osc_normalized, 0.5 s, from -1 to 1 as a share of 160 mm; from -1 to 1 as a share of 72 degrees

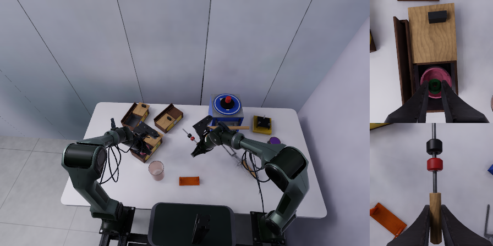R 303 -34 120, 23 23 -95, 69 -73 0, 14. L 320 252 68, 27 -17 -95, -56 -83 -1, 18. Camera -146 17 981, 56 3 -83, 5 -100 0

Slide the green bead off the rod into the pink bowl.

[0.000, 0.000, 0.000, 0.000, 0.000, 0.000, 1.00, 0.003, -0.001, -0.068, -0.002, 0.002, 0.002, 0.37]
